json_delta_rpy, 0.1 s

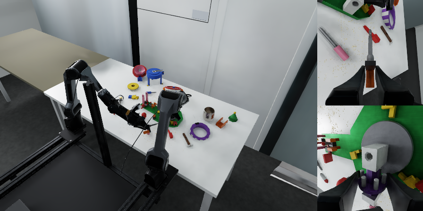R 379 -85 54, 3 51 -86, -6 -86 -51, 48. L 189 -78 89, 39 -65 -66, -5 -73 68, 17. Camera -458 -636 948, 63 45 -63, 59 -81 1

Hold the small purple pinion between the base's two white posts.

{"right": {"grip": 0.36}, "left": {"position": {"x": 4.2, "y": 0.6, "z": -6.2}, "rotation": {"roll": -0.5, "pitch": -2.3, "yaw": 2.8}, "grip": 0.02}}
